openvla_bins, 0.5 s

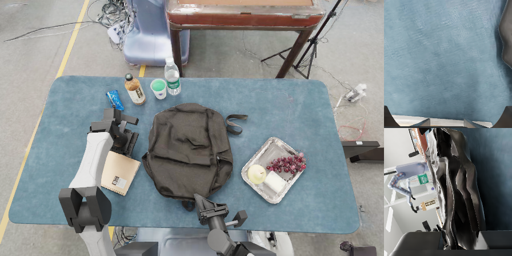R 14 256 755, -25 -71 65, -10 69 72, 9. L -291 113 892, 5 27 96, 96 25 -12, 50. Camera 885, -1 -39 -92

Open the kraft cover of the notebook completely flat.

128 128 128 128 128 128 0 124 130 109 139 100 157 171
